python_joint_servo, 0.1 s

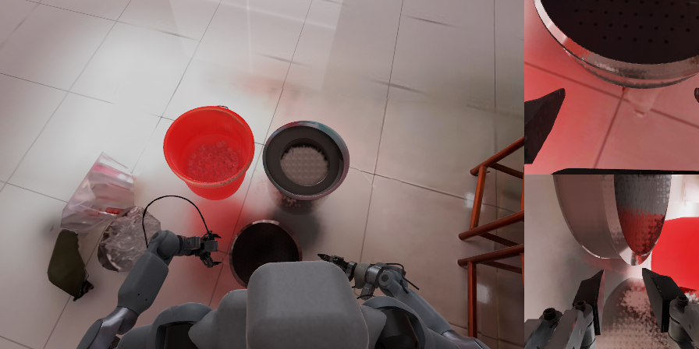R joints -95 38 12 92 -85 27 23, 247 -198 137, 44 73 -53, 22 48 85, 33. L joints 74 -38 -12 -94 6 0 59, 290 223 127, 6 -57 -82, -100 -5 -4, 101. Camera 43 53 1464, 41 -1 -91, -3 -100 0
right.servo_j([-1.665, 0.662, 0.213, 1.608, -1.488, 0.474, 0.401])
right.gripper.move(0.033)
left.servo_j([1.287, -0.668, -0.205, -1.637, 0.102, -0.007, 1.028])
left.gripper.move(0.101)

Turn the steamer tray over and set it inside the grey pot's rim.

right.servo_j([-1.630, 0.646, 0.171, 1.594, -1.545, 0.452, 0.432])
left.servo_j([1.238, -0.679, -0.164, -1.615, 0.131, -0.013, 1.067])
